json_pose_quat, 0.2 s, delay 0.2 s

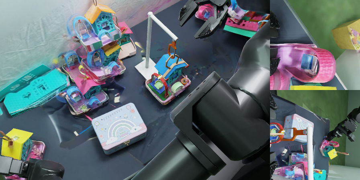R 304 -98 305, 6 86 -50, 99 -9 -4, 58. L 380 592 21, 34 30 -89, 65 -76 -1, 19. Camera -22 469 1084, 33 -33 -89, -70 -71 0
{"right": {"position": [0.304, -0.098, 0.305], "rotation": [0.349, -0.649, -0.576, -0.355], "gripper": 0.058}, "left": {"position": [0.380, 0.592, 0.021], "rotation": [0.085, -0.912, -0.337, -0.218], "gripper": 0.019}}

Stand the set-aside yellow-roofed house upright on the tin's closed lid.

{"left": {"position": [0.380, 0.590, 0.020], "rotation": [0.080, -0.913, -0.335, -0.220], "gripper": 0.000}}
